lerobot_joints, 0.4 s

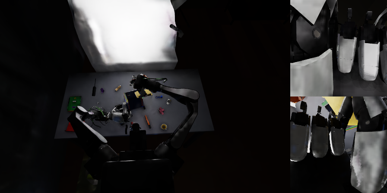R joints 11 -85 59 -24 -78 -34, 375 -62 227, -48 -5 -88, -84 -28 47, 4, tips 40 88 67, 41 58 73, 24 76 9, 40 74 -4, 55 73 -17. L joints 64 -87 97 59 -94 102, 340 58 27, 27 -64 -72, -54 -72 44, 0, tips 34 -83 68, 32 -56 70, 19 -71 12, 33 -72 -1, 47 -71 -13. Camera -169 -33 1194, 48 -3 -88, -4 -100 1
{"right_j1.pos": 11.2, "right_j2.pos": -85.0, "right_j3.pos": 59.1, "right_j4.pos": -24.4, "right_j5.pos": -78.3, "right_j6.pos": -34.2, "right_grip.pos": 5, "right_thumb_x.pos": 40.2, "right_thumb_y.pos": 88.2, "right_thumb_z.pos": 66.7, "right_index_x.pos": 40.7, "right_index_y.pos": 58.1, "right_index_z.pos": 72.8, "right_middle_x.pos": 23.8, "right_middle_y.pos": 75.8, "right_middle_z.pos": 8.7, "right_ring_x.pos": 40.0, "right_ring_y.pos": 74.4, "right_ring_z.pos": -4.0, "right_little_x.pos": 54.9, "right_little_y.pos": 72.5, "right_little_z.pos": -16.8, "left_j1.pos": 64.2, "left_j2.pos": -87.2, "left_j3.pos": 97.0, "left_j4.pos": 59.2, "left_j5.pos": -94.4, "left_j6.pos": 102.3, "left_grip.pos": 0, "left_thumb_x.pos": 33.6, "left_thumb_y.pos": -82.6, "left_thumb_z.pos": 67.5, "left_index_x.pos": 31.7, "left_index_y.pos": -56.0, "left_index_z.pos": 69.8, "left_middle_x.pos": 18.8, "left_middle_y.pos": -71.1, "left_middle_z.pos": 11.6, "left_ring_x.pos": 33.1, "left_ring_y.pos": -72.0, "left_ring_z.pos": -1.0, "left_little_x.pos": 47.2, "left_little_y.pos": -71.1, "left_little_z.pos": -13.4}

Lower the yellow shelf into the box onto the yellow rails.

{"right_j1.pos": 11.9, "right_j2.pos": -105.5, "right_j3.pos": 84.6, "right_j4.pos": -17.8, "right_j5.pos": -82.6, "right_j6.pos": -38.2, "right_grip.pos": 0, "right_thumb_x.pos": 40.2, "right_thumb_y.pos": 88.3, "right_thumb_z.pos": 66.7, "right_index_x.pos": 40.7, "right_index_y.pos": 58.0, "right_index_z.pos": 72.8, "right_middle_x.pos": 23.8, "right_middle_y.pos": 75.8, "right_middle_z.pos": 8.8, "right_ring_x.pos": 40.0, "right_ring_y.pos": 74.4, "right_ring_z.pos": -4.0, "right_little_x.pos": 54.9, "right_little_y.pos": 72.5, "right_little_z.pos": -16.8, "left_j1.pos": 64.9, "left_j2.pos": -87.9, "left_j3.pos": 97.4, "left_j4.pos": 60.2, "left_j5.pos": -91.3, "left_j6.pos": 101.0, "left_grip.pos": 0, "left_thumb_x.pos": 33.5, "left_thumb_y.pos": -82.7, "left_thumb_z.pos": 67.6, "left_index_x.pos": 31.7, "left_index_y.pos": -56.1, "left_index_z.pos": 69.7, "left_middle_x.pos": 18.8, "left_middle_y.pos": -71.1, "left_middle_z.pos": 11.6, "left_ring_x.pos": 33.1, "left_ring_y.pos": -72.0, "left_ring_z.pos": -1.0, "left_little_x.pos": 47.2, "left_little_y.pos": -71.1, "left_little_z.pos": -13.4}
